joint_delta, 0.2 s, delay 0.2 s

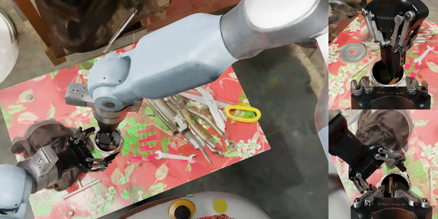R joints 28 92 -98 81 110 -42 2, 328 148 79, -18 21 -96, 92 -31 -24, 15. L joints 75 -58 -25 -96 3 7 54, 341 141 42, 32 -70 -64, -91 -41 0, 76. Camera 124 42 1073, 25 -5 -97, -20 -98 0

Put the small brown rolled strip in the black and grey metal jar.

R586458494588538501502499 L468514490516484509527459
